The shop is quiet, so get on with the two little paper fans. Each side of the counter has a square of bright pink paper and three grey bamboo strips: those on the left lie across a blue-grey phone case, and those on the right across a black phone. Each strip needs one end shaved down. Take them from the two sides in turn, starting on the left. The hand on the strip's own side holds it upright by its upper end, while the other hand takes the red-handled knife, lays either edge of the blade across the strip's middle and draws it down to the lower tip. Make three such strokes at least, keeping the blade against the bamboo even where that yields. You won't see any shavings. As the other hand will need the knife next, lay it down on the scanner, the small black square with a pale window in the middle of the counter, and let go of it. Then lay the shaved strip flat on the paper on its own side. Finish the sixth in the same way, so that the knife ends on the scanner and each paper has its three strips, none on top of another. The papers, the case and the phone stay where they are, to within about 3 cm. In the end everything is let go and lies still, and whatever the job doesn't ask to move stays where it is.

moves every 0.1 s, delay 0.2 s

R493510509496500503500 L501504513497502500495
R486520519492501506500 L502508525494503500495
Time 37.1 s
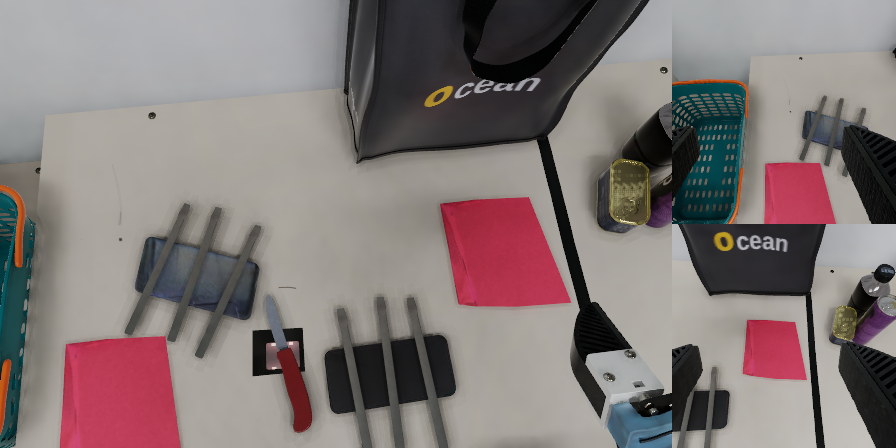C571 R563600269493564577599496513095 L422597254493561579600503507096

R474533528487502507487 L504515542491505500486
R468541534485503507487 L507518553490507500488
R459544532487503505481 L511523558489508500479
R454545528488503503487 L514527560489509500485
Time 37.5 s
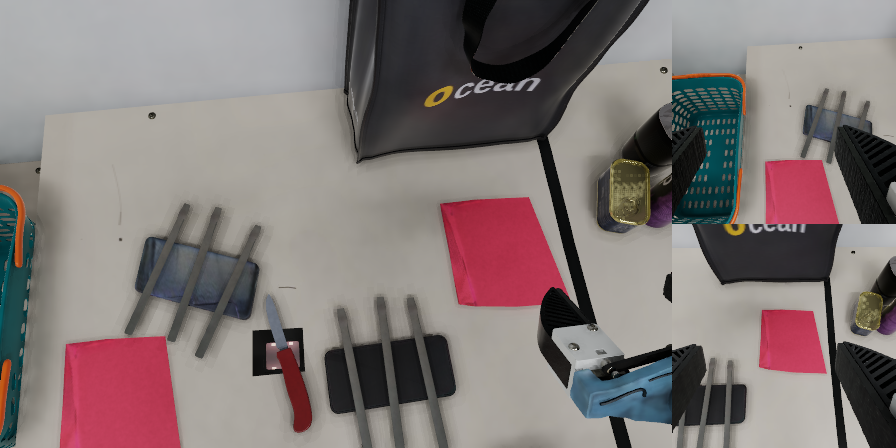C571 R554610275487574566599506513084 L421603264495569572600504504082

R448544520491502501482 L517532558489509500478
R446544514492502500488 L518536556490508500485
R444544506494500498485 L519538552490508500481
R444542501496499498490 L520540549491508500487
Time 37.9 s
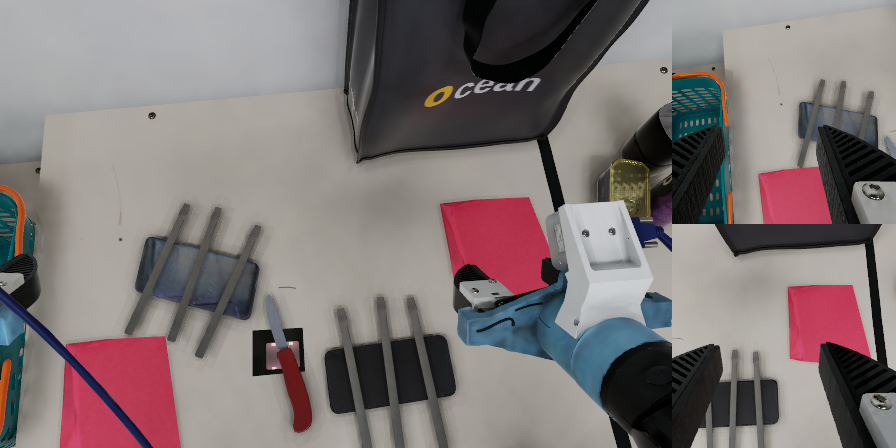C571 R535629281487584553599509510059 L425617285501582558600504493052

R444541493498498497489 L521544546491508500487
R445541488499497497494 L522547543491508500492
R446541481501496498500 L523549539491508500495
R447541476502496498500 L524551536491508500500
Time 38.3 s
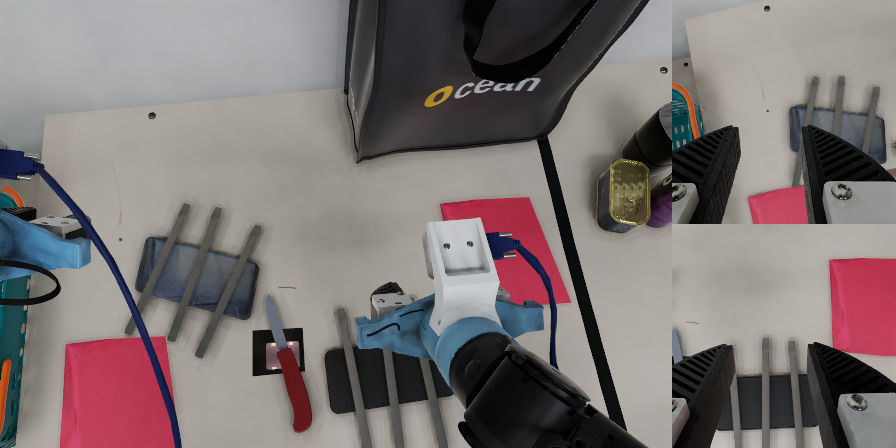C571 R516644277489587548599505513047 L431634299504589545599504484036

R450540470502495498500 L525553532491507500500
R452539466503494499500 L525554529492507500500
R458538463503493499500 L525553525492507500500
R462537461503492500500 L524552521493507500500
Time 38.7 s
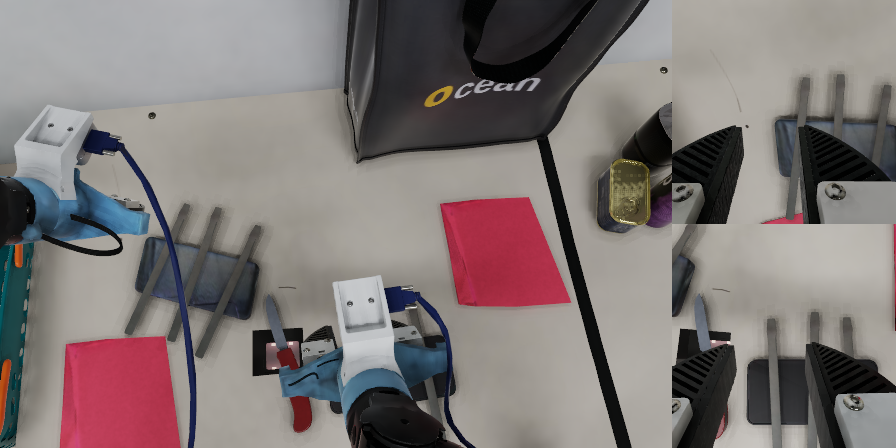C571 R500658265489587548598502519047 L437654308506594533597502476035

R470531465503493500500 L521544516494506500500
R476526469503494500500 L518536513496505500500
R486515483503496500500 L512519509498503499500
R494506494502498500500 L509506507
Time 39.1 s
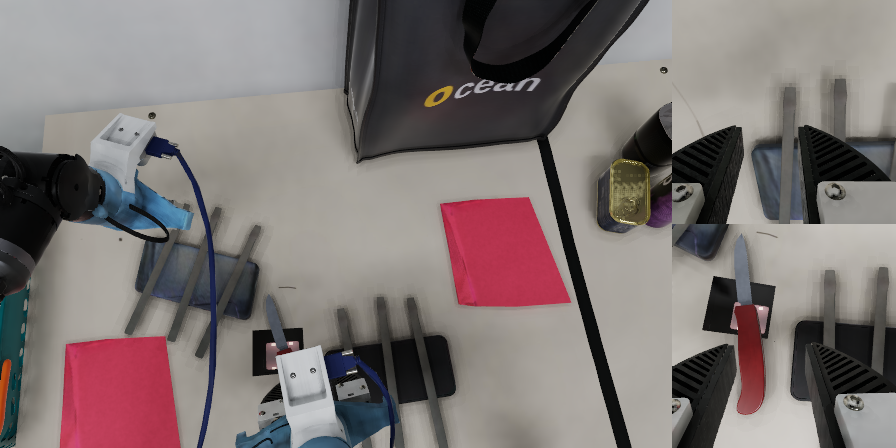C571 R491668254486586549597501526047 L442669311507597524595501470035

L506498505
R501500503 L505496504
R501500503 L505497504
R501500503 L505497504
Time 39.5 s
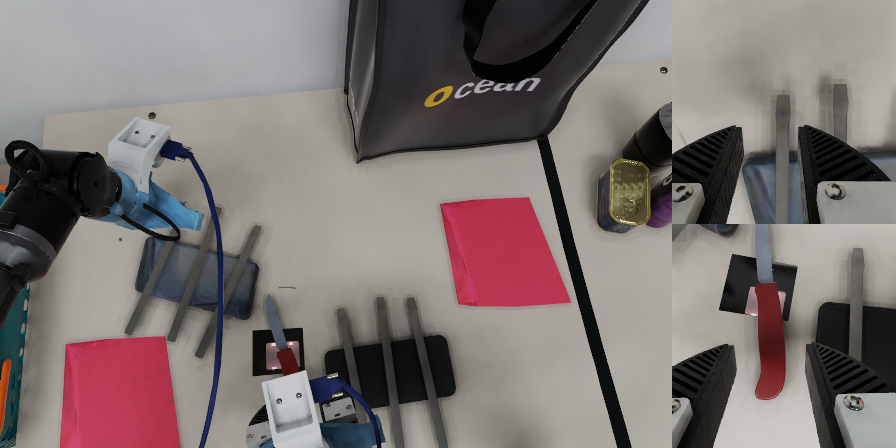C571 R489669251484586549596502527047 L442671312507597523595501469035

R501500502 L505498503
L503499501
L502500501
hold
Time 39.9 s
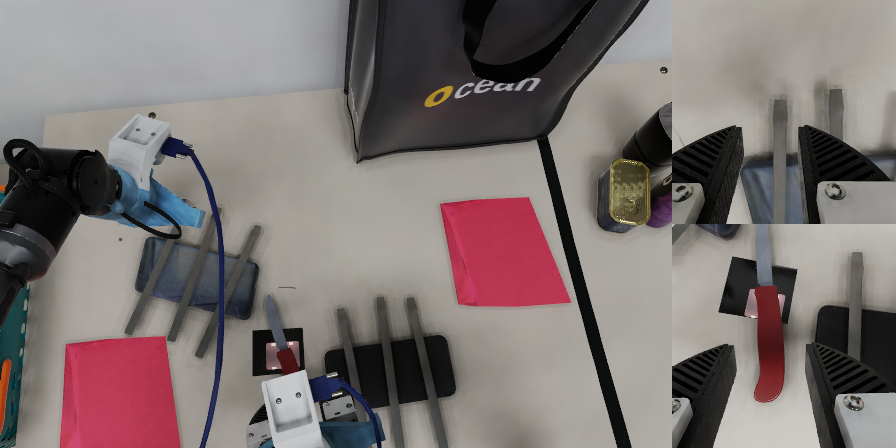C571 R489669251484585549596502528047 L444671313508597524595500469035

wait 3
R497513505500500500494 L505509505500501500500
R494525510500500500494 L510518511500502500500
R494529509500500501495 L509523510500502500494
R495526505 L505523505500502500494
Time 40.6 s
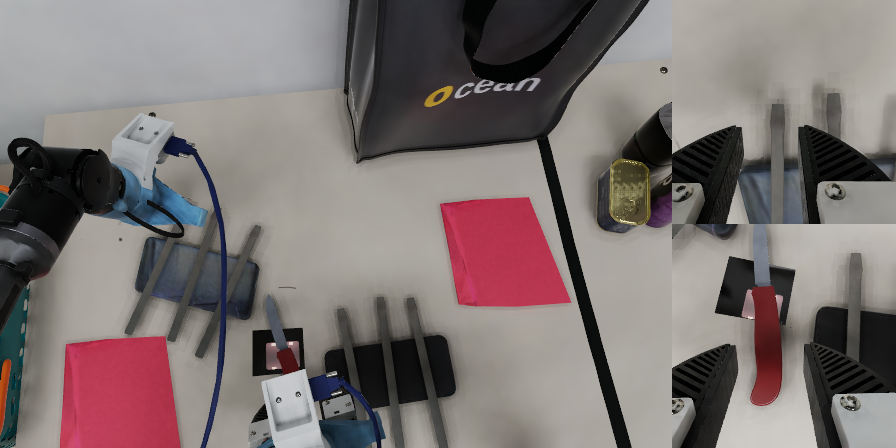C571 R489674253485585550596500528042 L445674315508597524595500468034

R496518502 L501516502
R498512501 L499512499
R498506501500500501495 L499509497499500501494
R499504501499500501495 L499507497499500501494
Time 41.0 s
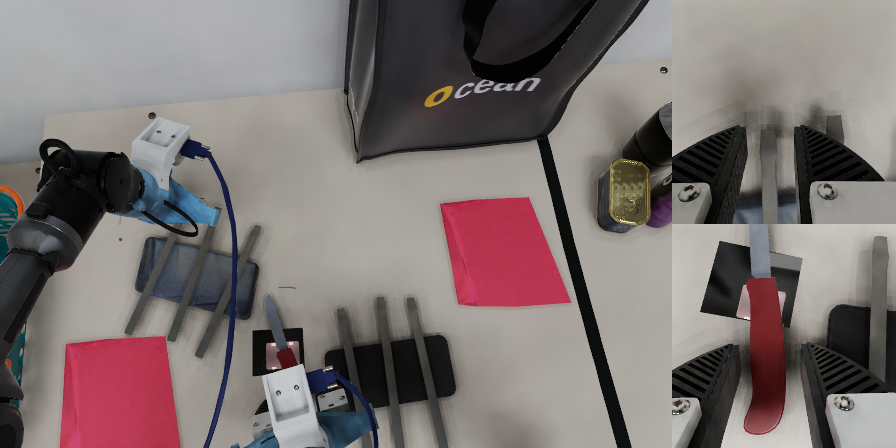C571 R488680254484585550596501529040 L447678317509596525594500466030

R500504500499500500494 L499505497499500500492
R501504500 L498504497499500501495
R502504500 L498504496
R502504500 L498504496
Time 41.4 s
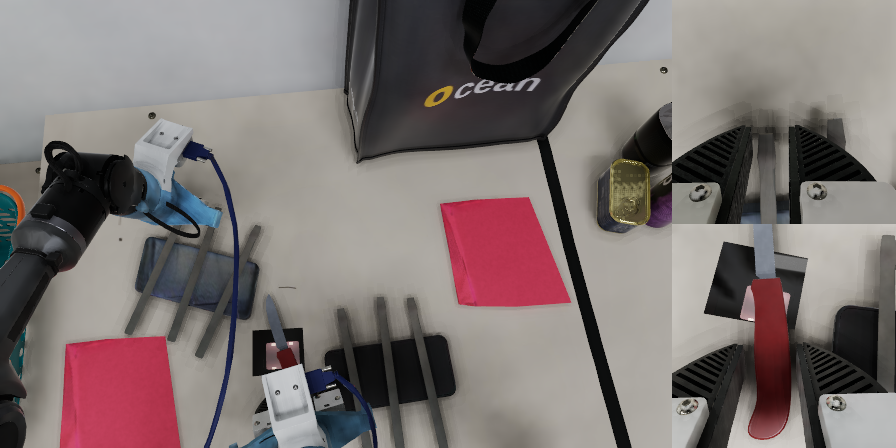C571 R487680254483585550596502529033 L447679317509596525594500466021

R502504500 L498503497
R502503500 L498501498
R502503500499501499467 L498500499500500500487
R502503500499501499467 L499500500500500500487
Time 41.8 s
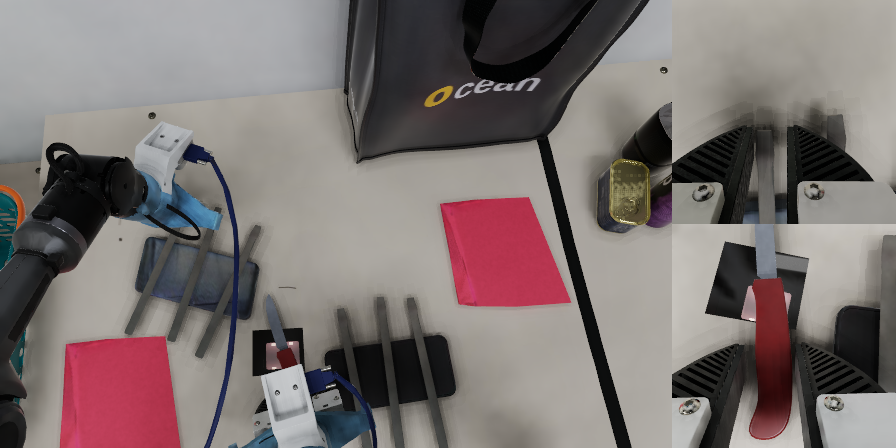C571 R487680254483585550596502529033 L447680316509597524594500466021

R503503500500501499475 L499499500500500500493
R502503500500501499475
R502503500500501499475
R503503500
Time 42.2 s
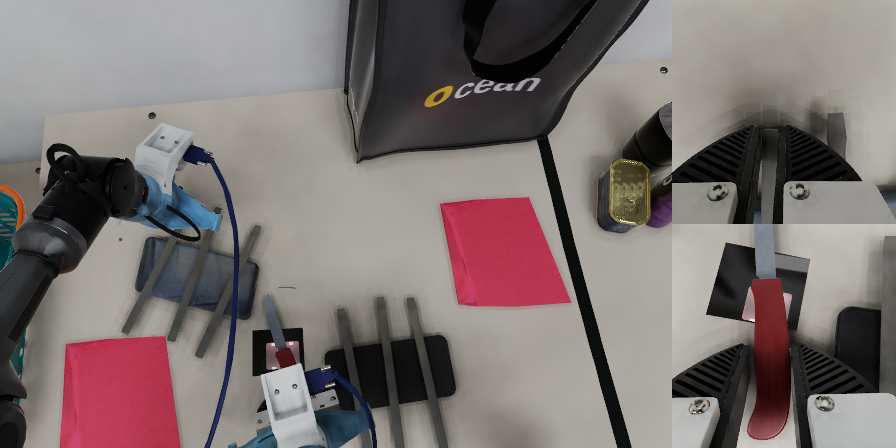C571 R486680254483585550596503529026 L447680316509597524594500466011

R502502500 L499499501500500500504
R502502500
R502503500
R502503500
R502502500
R503503500
R502503500
R502503500
R502503500
R502503500
R502503500
R502503500
R502502500
R503484501500499499490 L502483501504499500500
R504465502 L505467502508499500500
R514454515501490499490 L510445504517498499500
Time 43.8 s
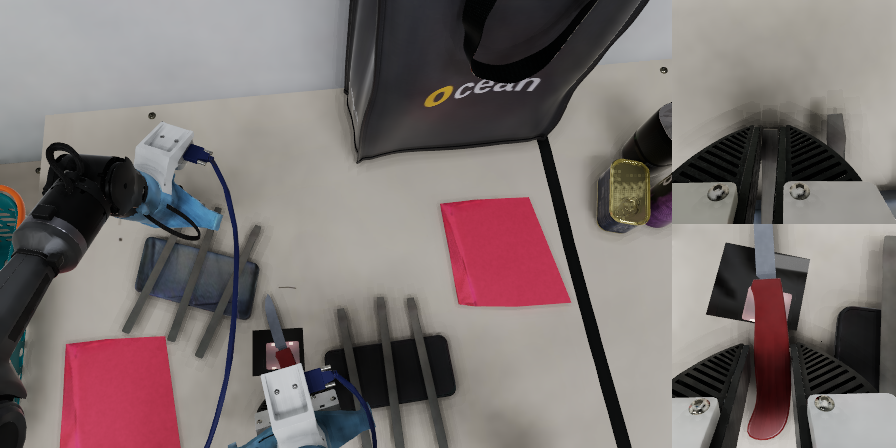C571 R487680254484586549596501530026 L447678316509596525594500466011

R520445529502482502490 L516430505525498498500
R522448536502477502490 L522423506532499495500
R521454533502475502490 L525421507536500493500
R514456525502475503490 L528424504538502490500
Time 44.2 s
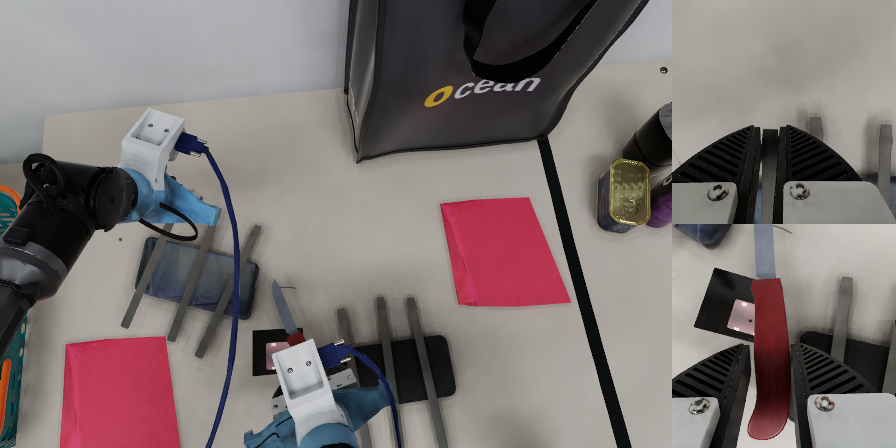C571 R496667263479587545590499544026 L451657318510586550594508468011

R510454520503476504490 L531428502539504488500
R507449517503477505490 L533435497539506485500
R503443517503476506490 L534440493538508483500
R502436517504474505490 L535447488537510481500
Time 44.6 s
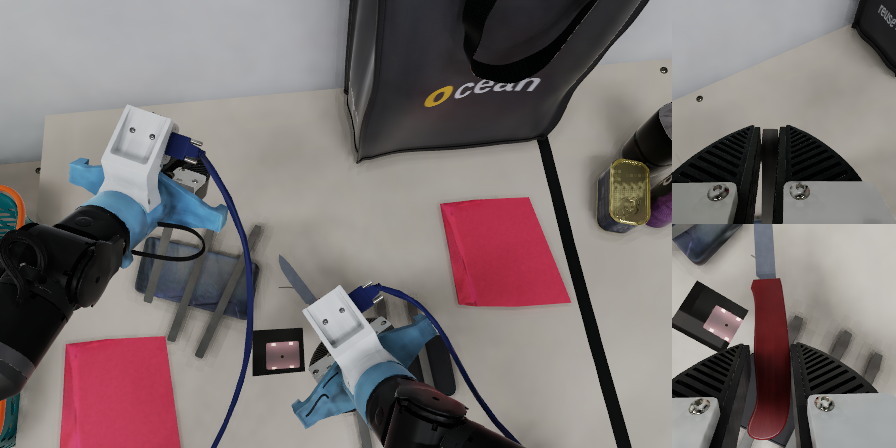C571 R502659270471588537578500562026 L459639319519561577594511468011

R502432516504473504490 L536452483537512480500
R490434521504477504490 L535459478534513478500
R479439525504482504490 L533463474532514477500
R469458524503489503490 L527470474527514479500
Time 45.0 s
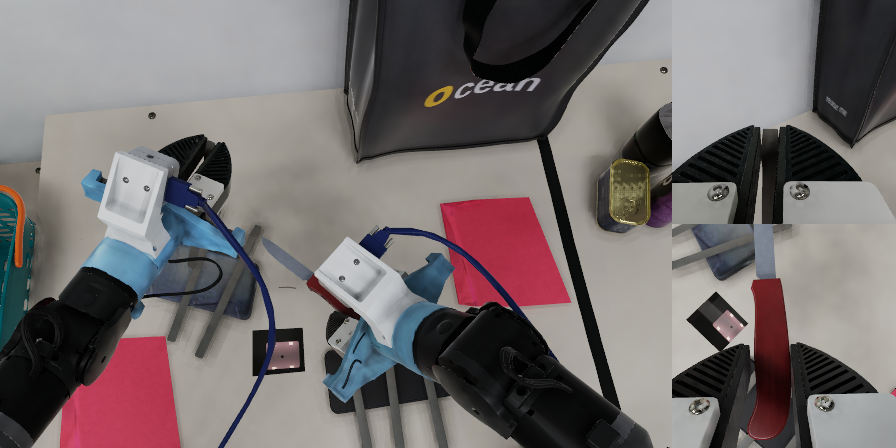C571 R503642277459587528559502580026 L470626315537523590592507461011

R466475521502494502490 L523479476522513482500
R476485511502497502490 L514489484513509489500
R486486503502499503490 L507494490506505494500
R493484498503499503490 L503497495502502496500
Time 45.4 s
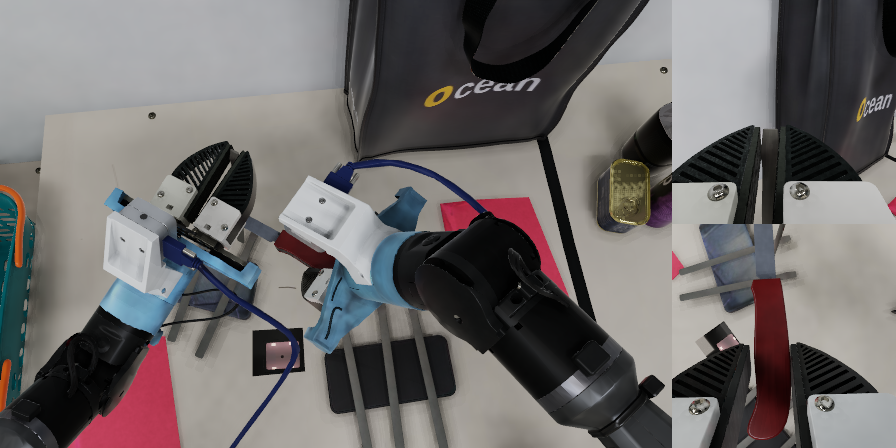C571 R494636286457587524553502585026 L478618309551491586586502449011

R494482498503499503490 L501499497501501497500
R494482498503499503490 L501500497
R495483498503499503490 L501501497
R496486498503499503490 L501500498
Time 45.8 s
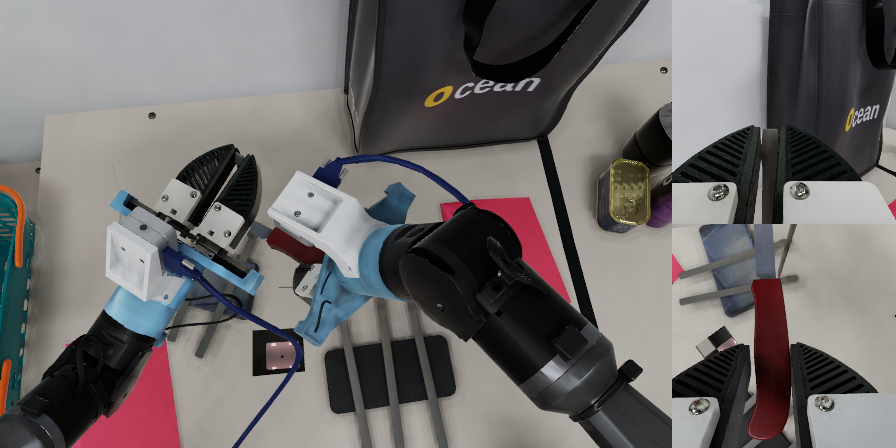C571 R493635286457587524553502585026 L479618309551489585586502449011

R499489498
R499492499
R499495500
R499498500
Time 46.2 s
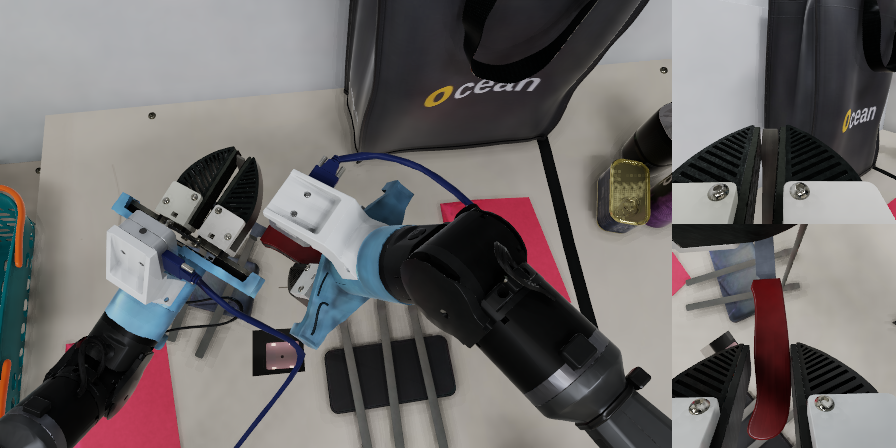C571 R493632285455585526552502585026 L479617308552488585585501448011

hold
hold
R507501511
R514503523
R513522522
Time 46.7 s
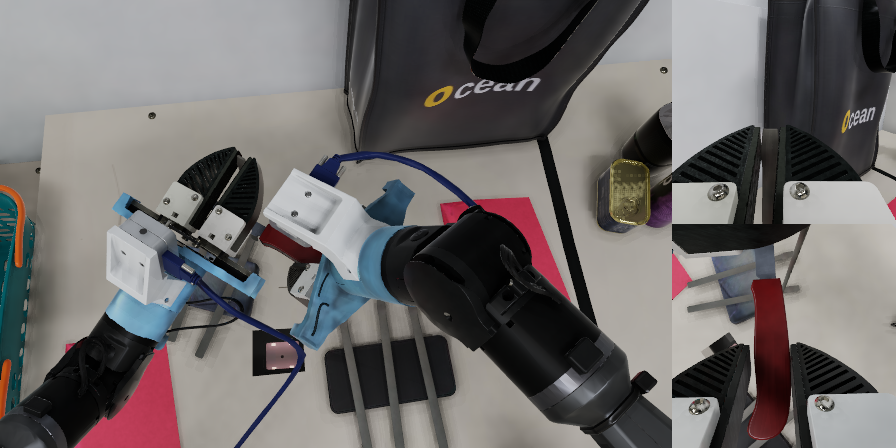C571 R493632287454585526552502585026 L479617308552488585585501448011

R509542516
R505557510
R505562510
R506562512
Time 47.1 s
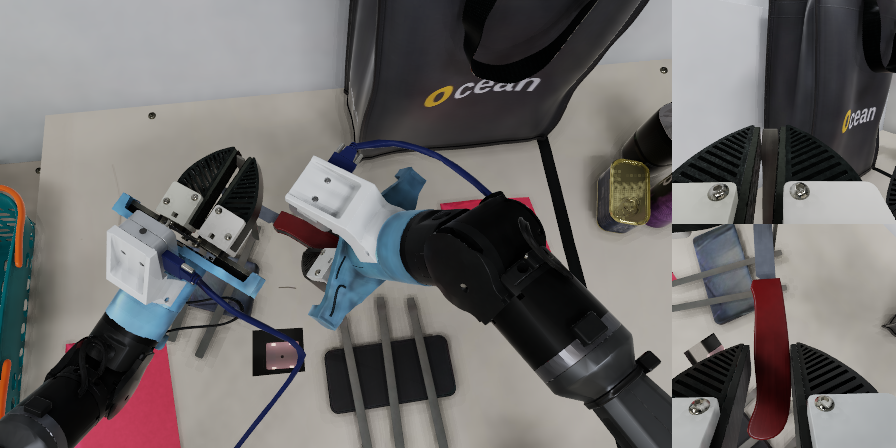C571 R496643290453585525551502586026 L479618308552488585585501448011

R507561514
R508561515
R509561516
R501542502
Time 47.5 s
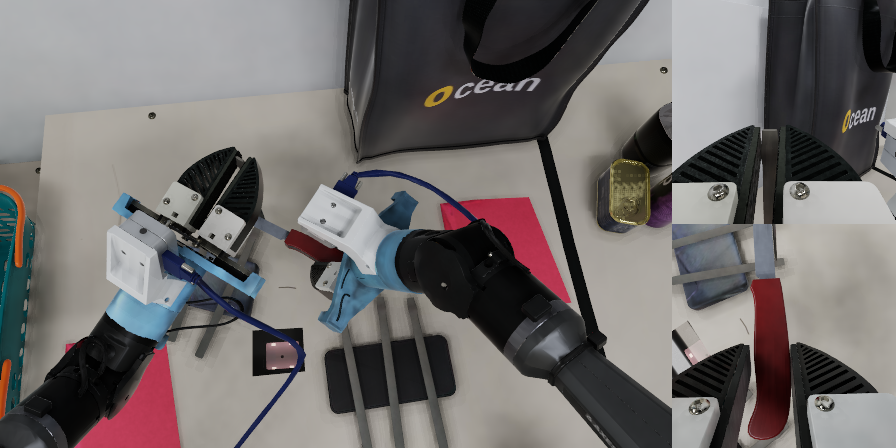C571 R498662293453585525551503586026 L479618308552488585585501448011

R493523488
R493478487
R494442489
R500418495
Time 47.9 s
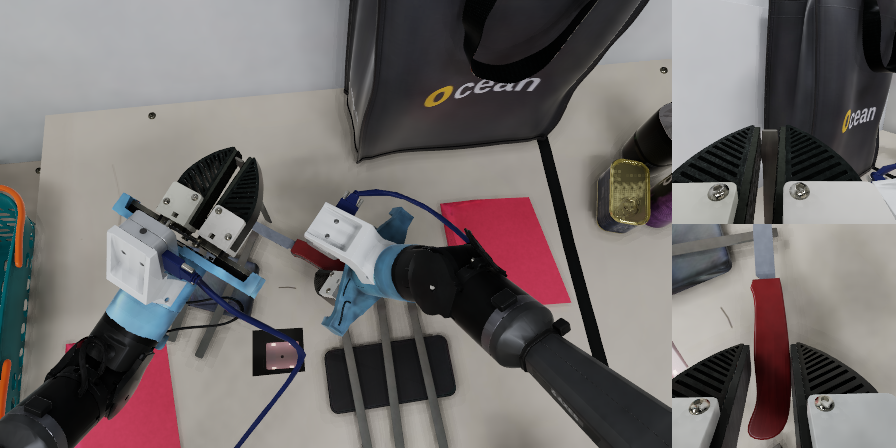C571 R496668291453585525552503586026 L479618308552488585585501448011

R503411497
R508433501498501497490
R512454505497500497490
R514498509497500496490
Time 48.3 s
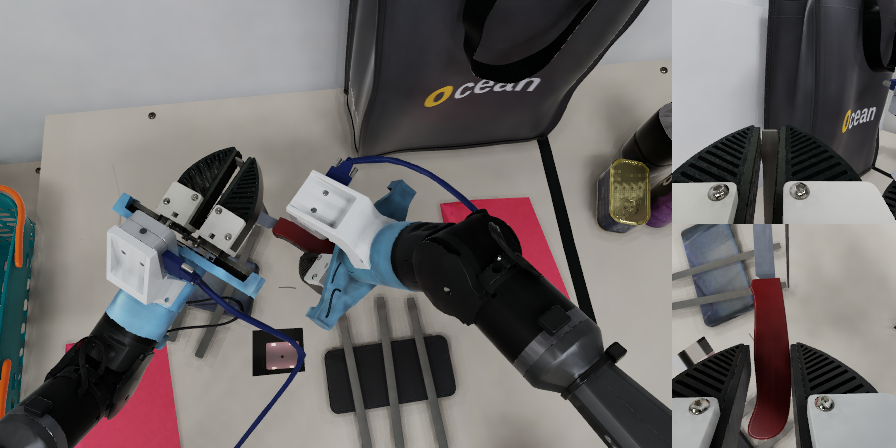C571 R494636292452583528552502585026 L479618308552488585585501448011

R515533512497500497490
R514556514497500497490
R513563517
R512561520
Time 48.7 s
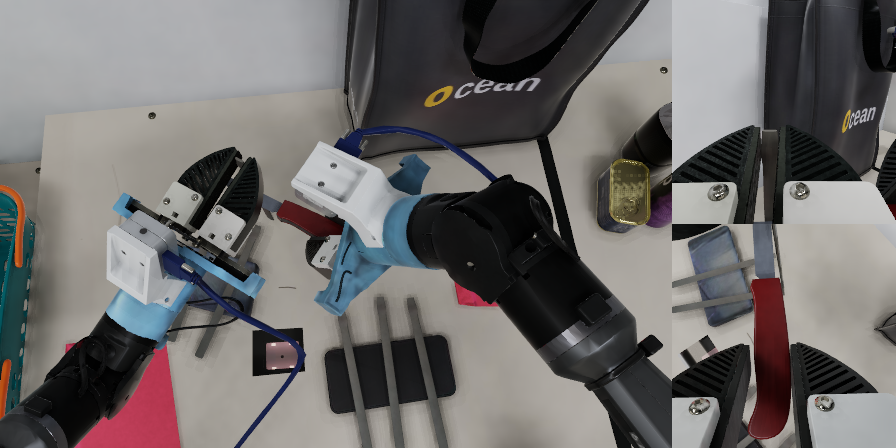C571 R498640294453585525551502586026 L479618308552488585585501448011

R512558522
R513558524
R514558524
R516544524
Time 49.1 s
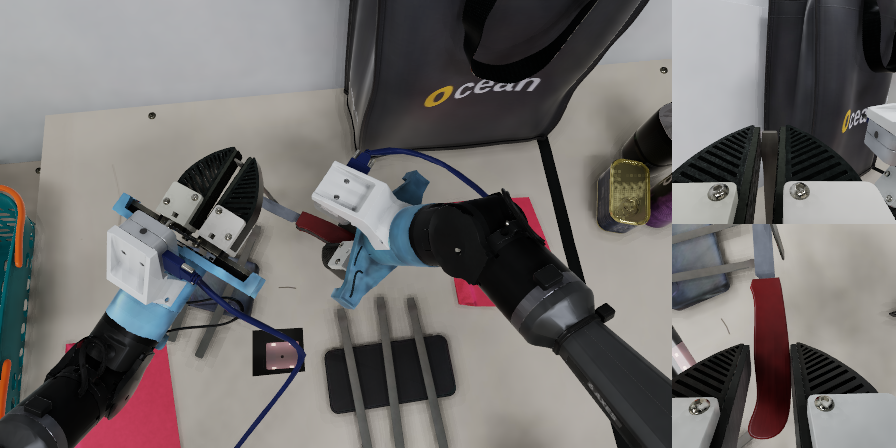C571 R502661300453585524551503586026 L479618308552488585585501448011

R517530524
R515510521
R512497518
R503464504
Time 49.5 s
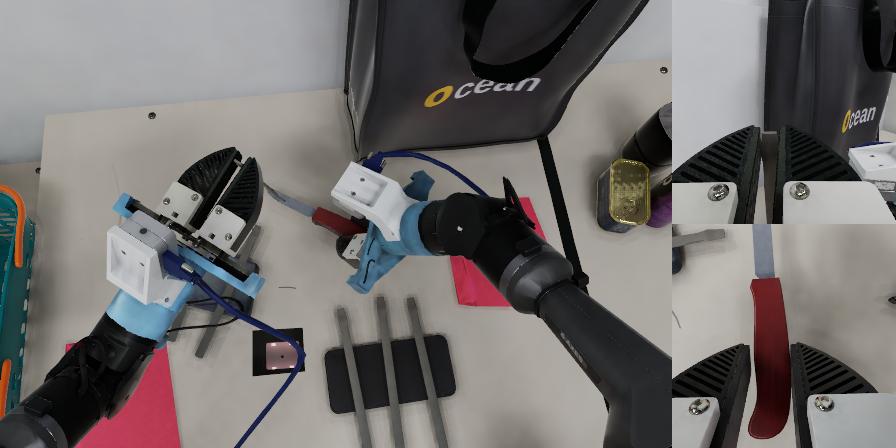C571 R506669307453585526552502585026 L479618308552488585585501448011

R496440489
R492422478
R489416472
R488436470
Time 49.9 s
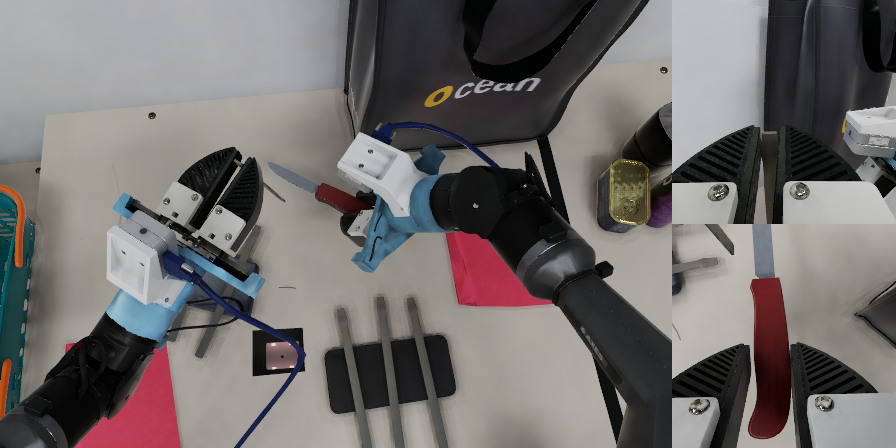C571 R504647306452584527552502586026 L479618308552488585585501448011

R489458470498501498490
R495502480497501497490
R501534491497500497490
R503555497498500498490
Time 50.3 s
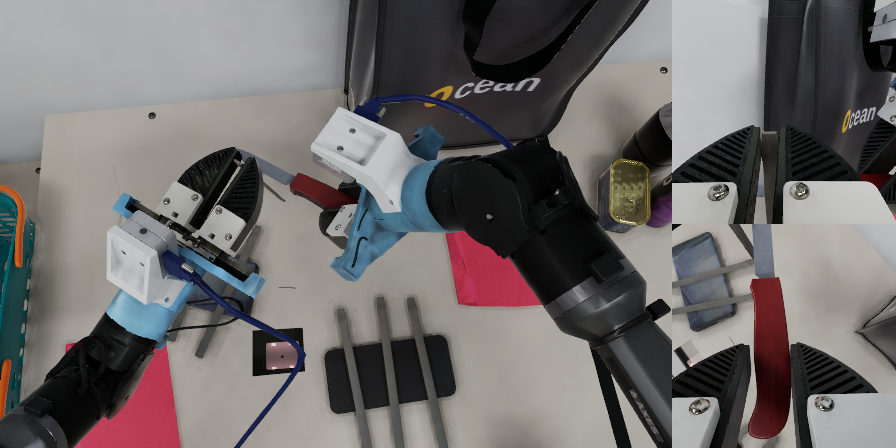C571 R499633299452584527552502585026 L479618308552488585585501448011

R503562499
R500563499
R499563499
R499563499
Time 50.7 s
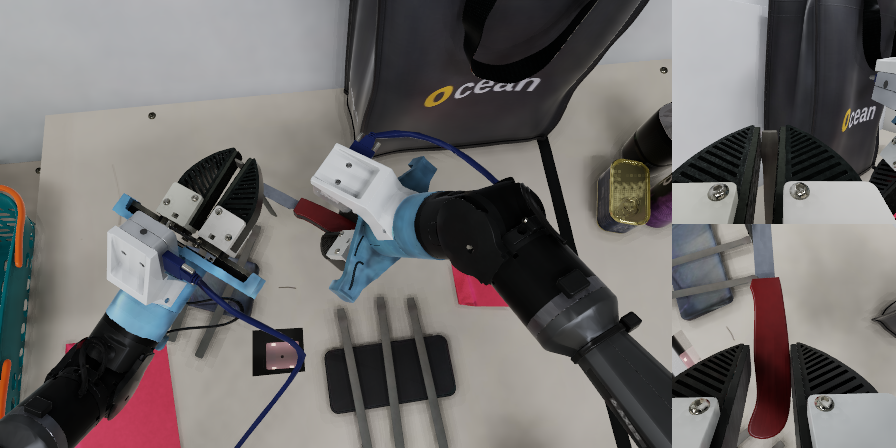C571 R500649298454585527552502585026 L479618308552488585585501448011

R499563498
R505542509
R512522519
R510477515
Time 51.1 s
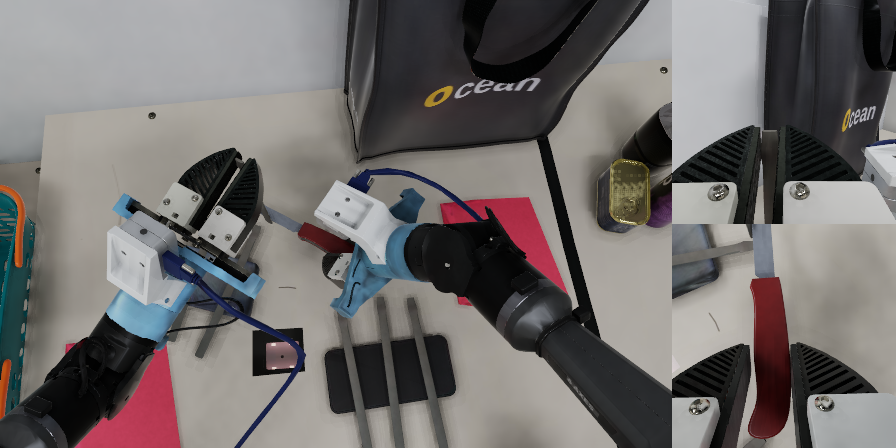C571 R501668298453585525552503586026 L479618308552488585585501448011

R505441507
R499419494
R499412488
R496433482498500498490
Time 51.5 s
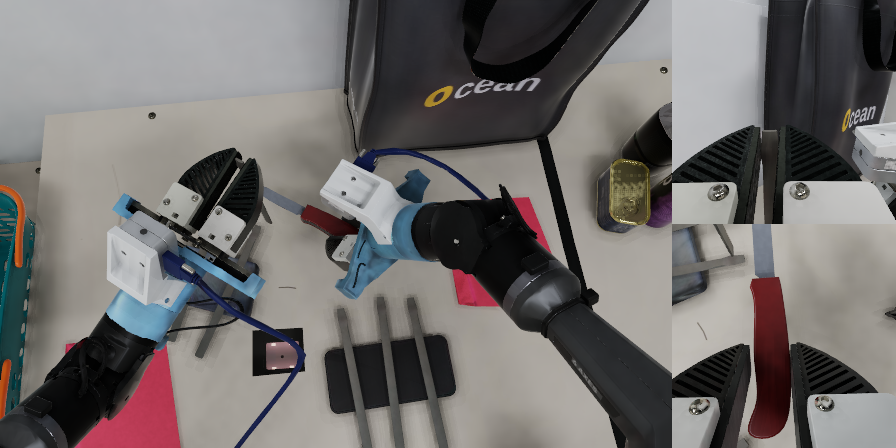C571 R501649302452583527552502585026 L479618308552488585585501448011

R495455477497500497490
R496500480497500497490
R498533486497500497490
R499553490498500497490
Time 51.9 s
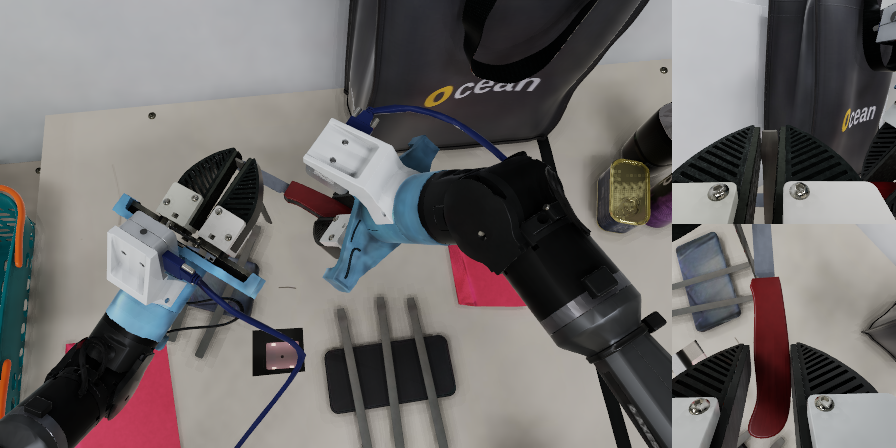C571 R498633297452583527552502585026 L479618308552488585585501448011

R497560490499499498490
R494560490
R492559490
R491560489
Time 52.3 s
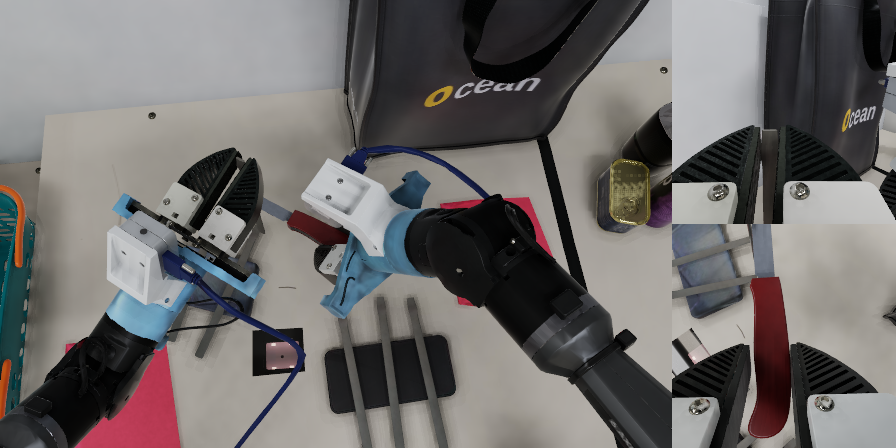C571 R498650293454585527553502585026 L479618308552488585585501448011

R491561488
R495542492
R498523496
R500509500
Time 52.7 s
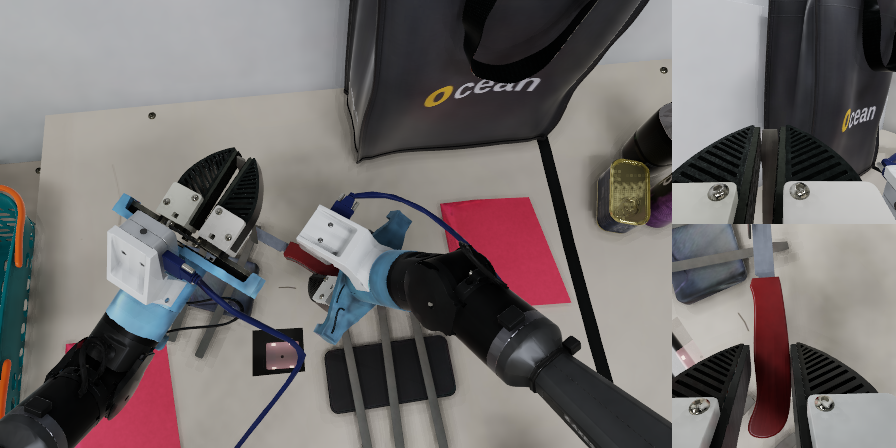C571 R496667289454585526552502585026 L479618308552488585585501448011

R500506501
R501506500
R501507500
R502507499
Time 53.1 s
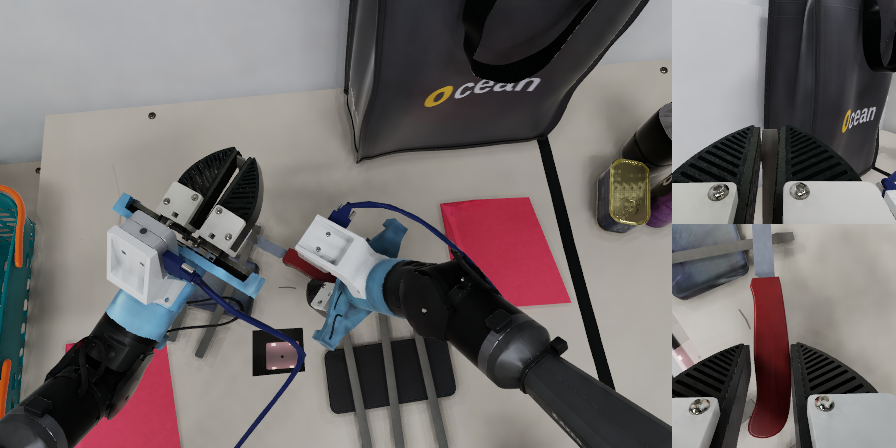C571 R495668289453584527552502585026 L479618308552488585585501448011

R502505499
R501503499
hold
hold
